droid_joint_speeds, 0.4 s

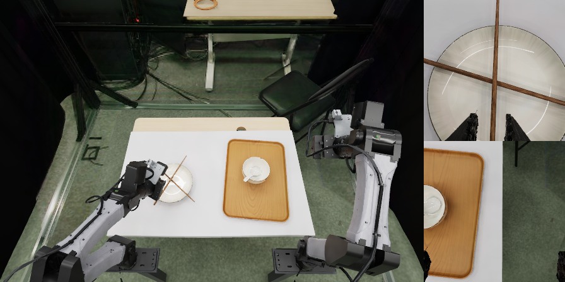R joints -14 76 99 -84 -7 -12, 273 -354 322, 48 2 -88, 0 -100 -2, 94. L joints -15 58 29 -20 8 10, 263 211 102, 57 -31 -76, -48 -88 0, 23. Camera -142 -13 979, 56 3 -83, 1 -100 -3

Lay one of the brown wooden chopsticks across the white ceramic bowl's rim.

[0.00, 0.00, 0.00, 0.00, 0.00, 0.00, 0.00, -0.03, 0.18, -0.10, 0.29, -0.02, -0.02, 0.76]
